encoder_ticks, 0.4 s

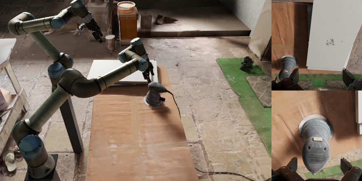R joints 124 -32 28 -99 -111 56, 726 190 202, 37 -16 -91, 40 91 0, 87. L joints 73 -126 111 -103 -81 -14, 376 416 423, 47 2 -88, 1 100 3, 88. Camera 495 -1094 1212, 7 75 -65, 100 -9 0
3462,1684,2365,919,787,2690,87,2878,618,3315,880,1124,1892,88

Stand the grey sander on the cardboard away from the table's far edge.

3456,1683,2410,874,787,2689,88,2878,618,3315,880,1124,1892,88
